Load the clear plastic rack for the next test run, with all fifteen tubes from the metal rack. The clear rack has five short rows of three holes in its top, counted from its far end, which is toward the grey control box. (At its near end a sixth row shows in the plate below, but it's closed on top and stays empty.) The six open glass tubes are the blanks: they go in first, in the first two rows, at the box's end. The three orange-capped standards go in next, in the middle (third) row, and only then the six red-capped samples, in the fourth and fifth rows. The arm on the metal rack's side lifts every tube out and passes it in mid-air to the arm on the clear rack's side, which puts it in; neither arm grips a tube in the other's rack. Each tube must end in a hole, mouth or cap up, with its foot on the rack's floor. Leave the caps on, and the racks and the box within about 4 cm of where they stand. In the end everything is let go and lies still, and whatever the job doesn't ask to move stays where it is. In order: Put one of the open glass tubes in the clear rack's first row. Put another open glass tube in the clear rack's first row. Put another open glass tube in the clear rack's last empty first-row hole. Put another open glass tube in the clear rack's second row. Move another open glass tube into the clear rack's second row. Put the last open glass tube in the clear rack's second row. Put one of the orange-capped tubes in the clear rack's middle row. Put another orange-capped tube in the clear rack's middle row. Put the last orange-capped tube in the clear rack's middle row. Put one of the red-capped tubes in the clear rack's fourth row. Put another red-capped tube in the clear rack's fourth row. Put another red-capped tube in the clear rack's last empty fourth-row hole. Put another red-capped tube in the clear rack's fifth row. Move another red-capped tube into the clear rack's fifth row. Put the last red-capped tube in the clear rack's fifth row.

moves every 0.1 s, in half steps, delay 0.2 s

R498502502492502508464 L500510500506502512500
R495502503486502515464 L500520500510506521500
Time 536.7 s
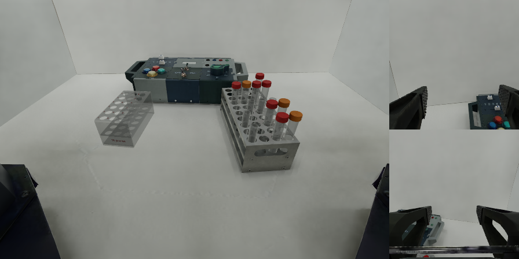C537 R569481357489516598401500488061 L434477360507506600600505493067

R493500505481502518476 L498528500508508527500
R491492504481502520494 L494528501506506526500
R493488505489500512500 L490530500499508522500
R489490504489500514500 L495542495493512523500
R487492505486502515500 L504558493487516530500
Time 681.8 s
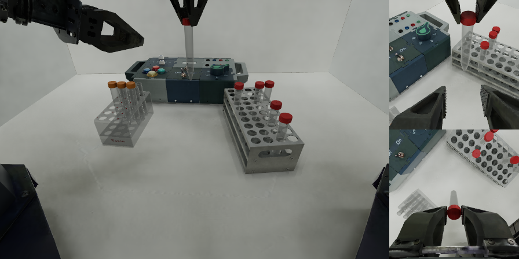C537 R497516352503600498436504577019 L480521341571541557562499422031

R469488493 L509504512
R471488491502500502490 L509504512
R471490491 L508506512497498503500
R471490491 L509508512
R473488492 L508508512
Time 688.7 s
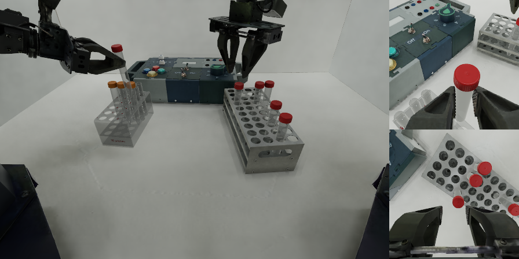C537 R524542357501600500436501577034 L465535356574540554559500419014

R510512494 L497506493
R507506497 L497504497
R502502498
hold
hold
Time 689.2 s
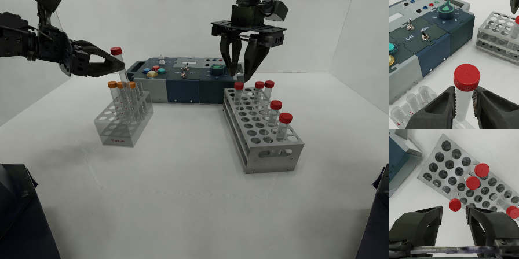C537 R526544357502600498436503577034 L465536355574541554559498419014

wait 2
R500502500 L500508498498500502490
L501516496
R500506500 L503530497497502503490
R500508500 L503542495
R500510500 L505554497
R500512500 L505560497
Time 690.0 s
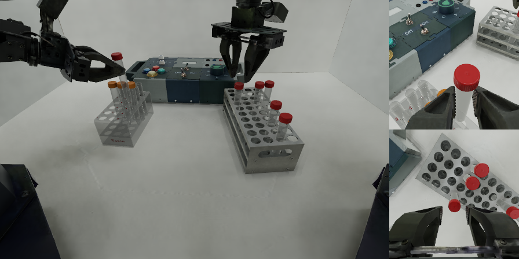C537 R526545356503600498436503577034 L464541355573542553559499419014

R500512500 L504564501
R500514500 L505560503500500498490
R500514500 L505546503
R500512502 L507532504
R502512500 L508512508502502502490
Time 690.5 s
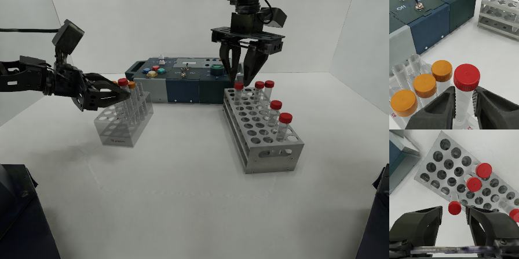C537 R526547356503600498436503577034 L464555354573543553559497420014

R502510500 L510498510503504507490
R502508500 L508494510500504510490
R500506500 L506490510500502510490
R500504502502500500477 L506490510501502506514
R500500500502500500477 L504490509502502502509
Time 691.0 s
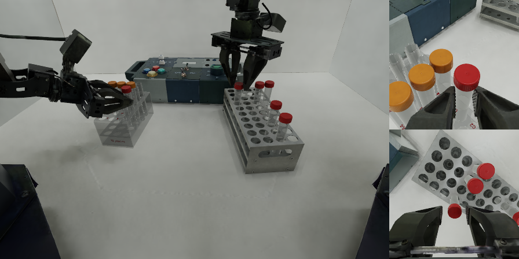C537 R526549356502600498436503577029 L465557355571547552560499420015

R500500500500500500486 L506492508504502501506
R500500500500500500492 L506490508
R500500500500500500492 L505490507
R500500500500500500492 L505492505
R495480505502500500490 L492496498500500500500
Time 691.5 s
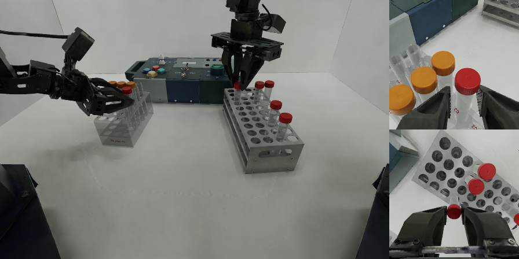C537 R526550356502600498436503577020 L465557355571548552560499420023

R488462508505500503490 L482498490498496500500
R488438509505500503490 L473492482
R487414513507500506490 L467484474498498500500
R490398510507500506490 L474460471
R490392508507500504490 L483442476
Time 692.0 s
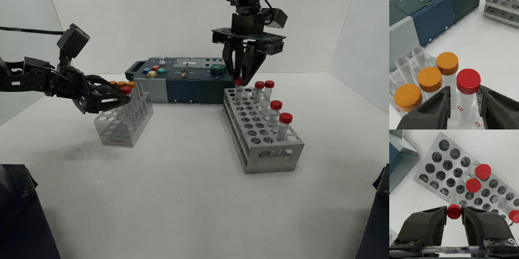C537 R526542356503600498436504577020 L461553354571547553560501420023

R488376506505498503490 L500424475498502498509
R483364502505496503490 L510416474498502498509
R460376495503496503490 L528416467500502498506
R437394488 L546420461502502498500
R415432485 L557442458
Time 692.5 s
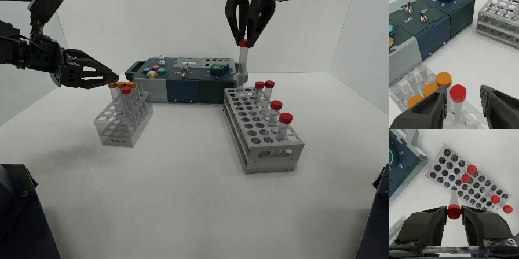C537 R525522357503600498436504577020 L462536351571546553560500420031

R407462483 L556460460500502498500
R407484485 L551472465498498498500
R407490485 L544478471497494495500
R412490488 L538482478497494495500
R421492488 L528490484497492497500
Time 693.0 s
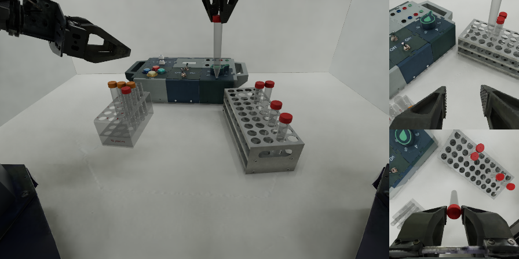C537 R509515353503600498436503576020 L474524342573542554559501419031

R439490490 L519498488496494499500
R448490492 L517504498496494499500
R454488496502502502490 L513508507494494501500
R458488495 L512510509494494501500
R461490493 L512508511494496501500
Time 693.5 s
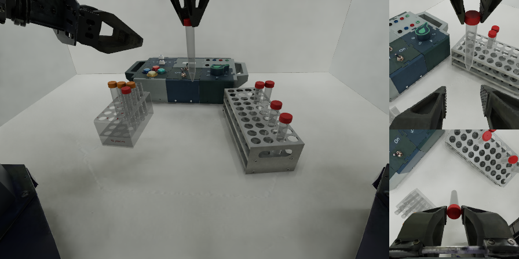C537 R497516351504600498436504577020 L480522340571541557562500422031

R466488494 L511504513
R470488495 L511502513
R472488496 L509504514
R471488493 L509506514
R471490493 L509508514498498502500
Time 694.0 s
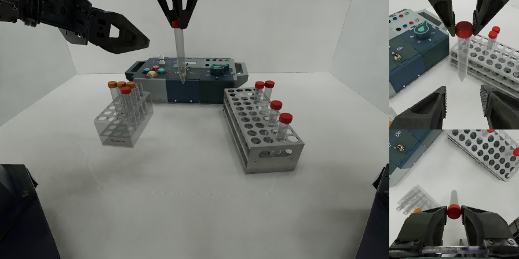C537 R493517350504600498436504577020 L482522341571542557563499422031

R477488495 L506506512
R481486496 L504504509
R486486499 L503502507
R486486499 L503504507
R486486497 L503504507
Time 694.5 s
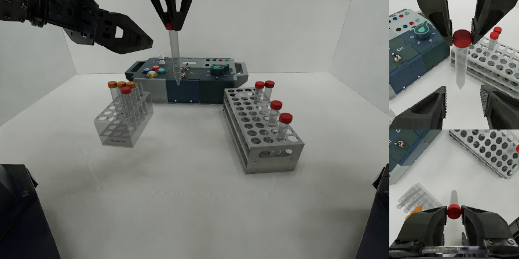C537 R491517350504600498436504577020 L482522342570542557563499423031

R486486497 L503504507
R488490497 L503500505
R492492498
R496494499
hold
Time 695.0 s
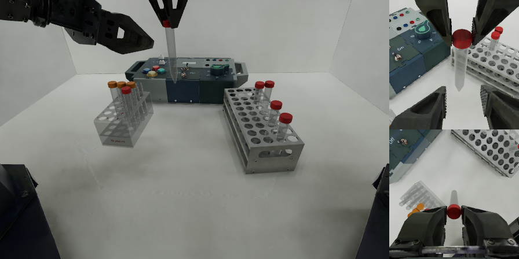C537 R490516350502600499436503577020 L483523343570543557564498423031

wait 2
L508500508
L517500516
L536500529498500498500
L549500538
L545500535
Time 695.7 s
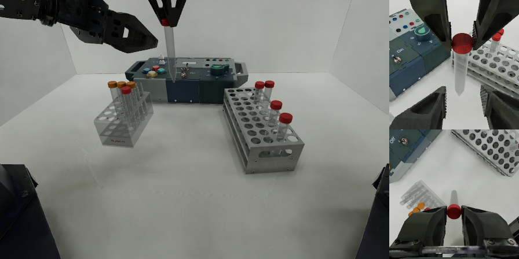C537 R489515349502600499436502577020 L486523346570543557563499423031

L534500530
L516498520498496498477
L506498510498498498477
L502496502500498498486
L500498500500500500494
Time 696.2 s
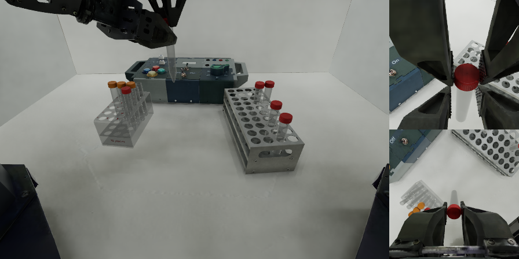C537 R490515350503600499436502577020 L492523351570543557564497423015

L500496500500500498494
L500498500500500498494
R500500500498502500515 L500496500
R500500500498500500515
R500502500498500500511
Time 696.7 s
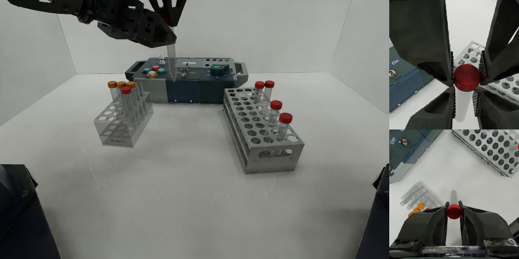C537 R489515349502600499436503577027 L493523351570543557564497423015

R502504502
R503504503
R503504503
R503502503
R505498505 L492500498
R506492508502502500500 L489498495
R515484516 L481502496500496500490
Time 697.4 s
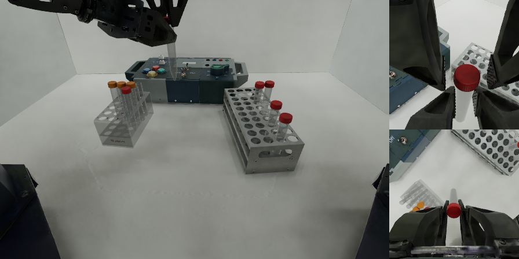C537 R489515349503600498436503577033 L493522351571542557563497423015

R524478522503504503500 L472508498498494500490
R550482526502508502500 L454510502498492500490
R574488527502510500500 L437510506498494502490
R561492518502508500500 L450510503
R564504508500508500500 L450508503
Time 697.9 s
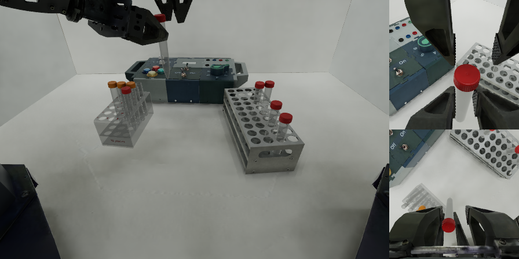C537 R495514353503600498438503579033 L486522352570541559566498425015

R571514504500506500500 L449508501
R585520505500508502500 L435508506
R566512507502508502500 L454508504
R565514503500508500500 L456508502498502500490
R570520500500506500500 L452508503
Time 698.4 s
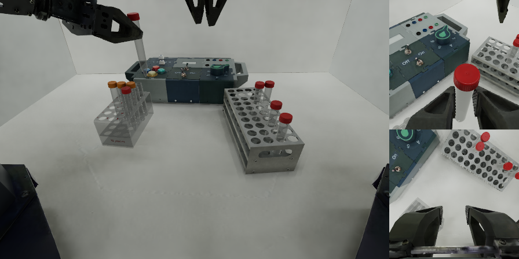C537 R509517355502600498443503582033 L474521354568541560567499425015

R584524501500506500500 L434508512496502499490
R567516503500508500500 L453508508
R566520501500506500500 L459506507498502500490
R568528497500506500500 L464508504498506500490
R580532500500508500500 L453510508498506500490
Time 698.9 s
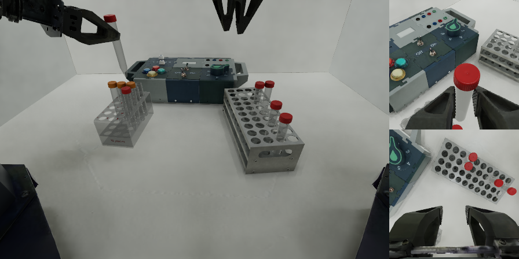C537 R521521356502600498447503585033 L465522355571541558564498423015

R574548500498508500500 L466526505
R561562495497506497500 L484540500498504500490
R547564492497506497500 L497544495
R535554492 L497538493495500497490
R526552494498504500500 L497536495495498497490
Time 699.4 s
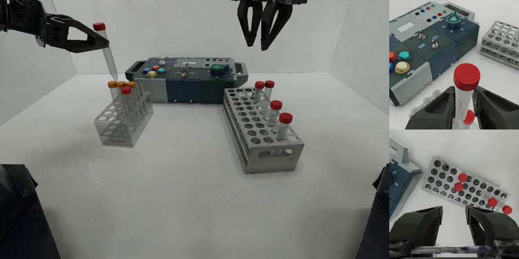C537 R535531357502600498451503587033 L460527355573541554560500420015

R520550494496504499500 L497534495
R514548493496506499500 L499532496
R512542492497504497500 L497526497
R512536492497504497500 L499524496
R510532492497504497500 L499522494
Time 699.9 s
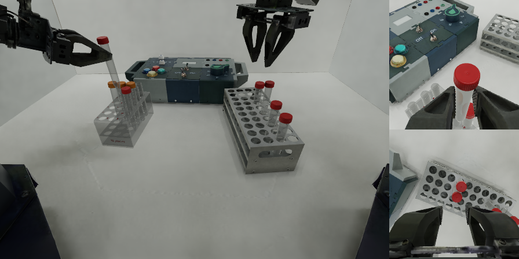C537 R536537357502600499453502588033 L459532356574541554560499420015

R510530492496508499500 L499520496
R512530492496510499500 L499520496498498498490
R510530494496510499500 L499520496
R508528492496508499500 L497516495
R508522492496506499500 L499512494
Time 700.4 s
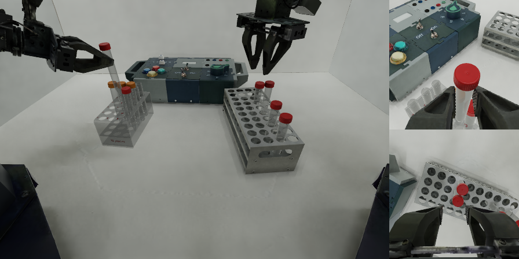C537 R537541358501600499456501590033 L459535356574540555560500420015

R510516490 L499510494
R510514490 L499510494
R511514488 L500508492
R510512490 L500508492
R508508492 L499506494
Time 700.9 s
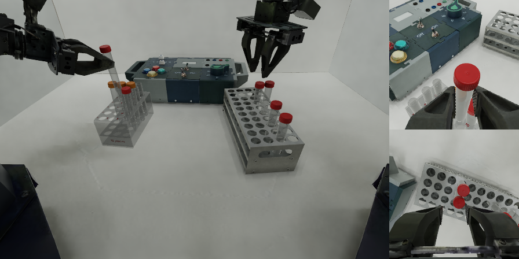C537 R537543358501600499458502591033 L459536356574540555560499420015

R505506497 L498504498
R502504498
hold
hold
hold
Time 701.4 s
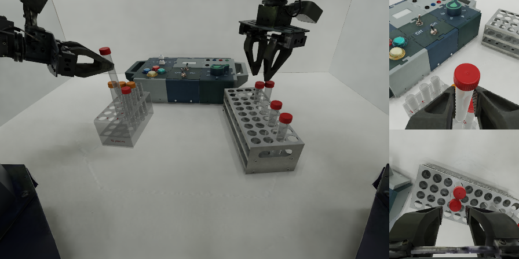C537 R538544357502600497459503591033 L459536356573540555560498420015

L500508498498500502490
R500502500 L501516496495500503490
R498504500 L503530497
R500506500 L503540495
R498510500 L505554495
R500514498 L507562495
R500512498 L506564501500502502490
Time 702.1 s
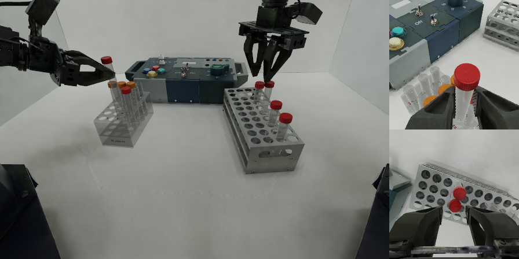C537 R538545357502600497459503591033 L458545355572542555561498421015

R500512498 L505562505
R500512498 L507548504
R500512500 L509534504
R500512500 L509512506503502503490
R502510500 L508498508503504507490
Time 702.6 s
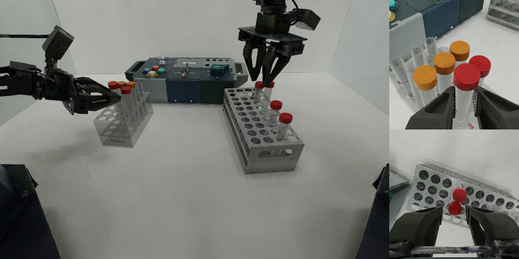C537 R537548357502600497459503591033 L459557355572544554561497421015

R500508500 L506494510500504508490
R500506500 L506492512500502510490
R500504500500498498478 L505492507500502508514
R500502500500498498478 L507490506501504504509
R500500500500498498486 L505492507504504501506
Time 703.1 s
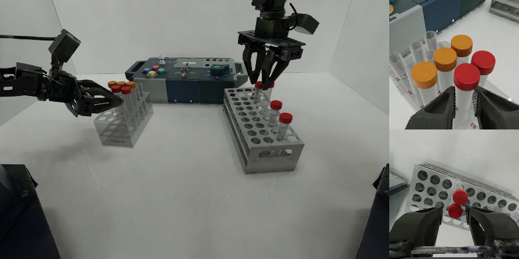C537 R538549357502600497459503591025 L459557356569548553562498421016

R500500500500500500492 L505492507
R500500498500500500492 L505492507
R500498500500500500492 L503494503
R493482503502498500490 L495496497500500500500
R488464508505498503490 L484496490498496500500
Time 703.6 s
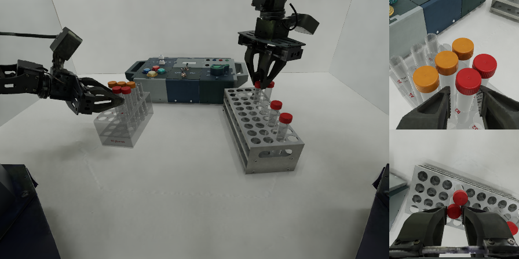C537 R538549357502600497459503591019 L459557356570548553561499421023

R488438509507498504490 L475492482
R487416511507496504490 L469486474498498500500
R488400509507492504490 L475466474
R492390508505490503490 L481448477
R488374506505486503490 L495428478498500500509
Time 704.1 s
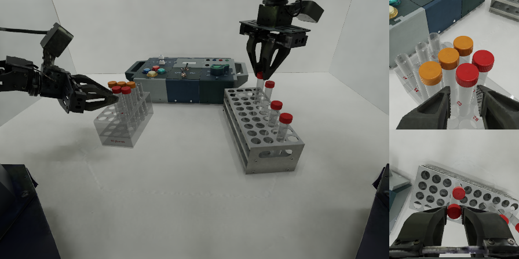C537 R538540357503600497458504591019 L455553354570548554561500421023

R485364503505484503490 L503418478500500498509
R460376497505484503490 L523418472502502498506
R434394491503484503490 L538422468500504498500
R414434489503486503490 L553442465500504498500
R409462487503488503490 L557460466
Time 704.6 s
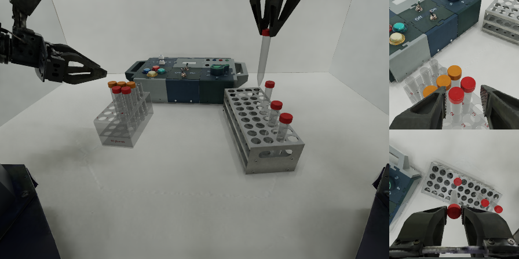C537 R532517356503600497449504586019 L459533349571546554560500420031

R408484489503490503490 L554472469498500498500
R406488489502492502490 L552480471499498496500
R406490489502492502490 L551482473
R406488489503490505490 L551484475
R406490489503492505490 L546486480497494497500
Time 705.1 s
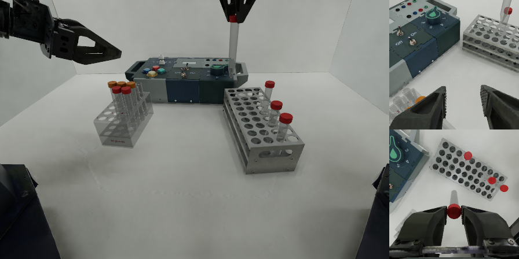C537 R514515353504600497444504583019 L471525343573543554559501419031

R412488492503492505490 L536490486497492497500
R420488492503492503490 L529494490497492497500
R440486494503494503490 L517500496497494497500
R450488495503494503490 L514506503494494499500
R457488498503496505490 L512510509494494501500
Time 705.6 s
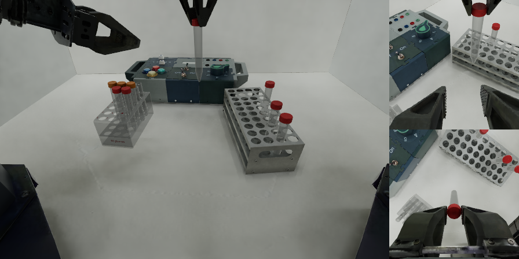C537 R500516351504600498441504581019 L479521340572541556561500421031

R460486497501496504490 L514510511496496501500
R462486495 L511508513
R466486494502496502490 L509504516
R470486495503496503490 L509502514496498501500
R470486495503494503490 L509504514
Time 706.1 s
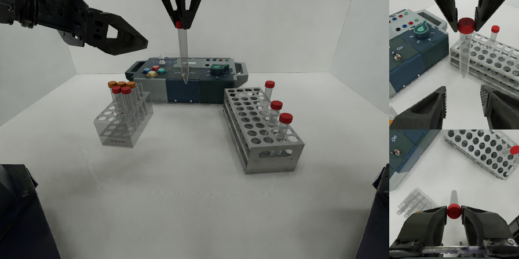C537 R495517350504600497440505580019 L481522341571541557563499422031

R472488498503492503490 L507506514
R472488496501492504490 L507506514498496502500
R478486497503494505490 L506506512
R484482498503494505490 L504504509
R486482499503494505490 L502502509
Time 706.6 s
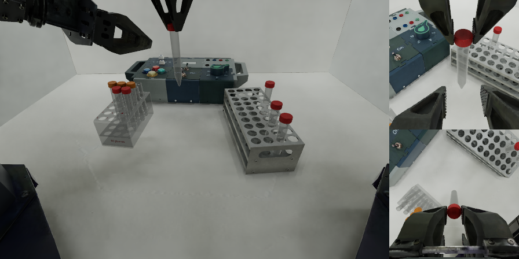C537 R491517349505600497438505578019 L482522342570542557564499423031

R486482497503494503490 L500502508
R488482497503496505490 L502502509
R488484497503496505490 L501504506
R490486500 L501502506
R494486501
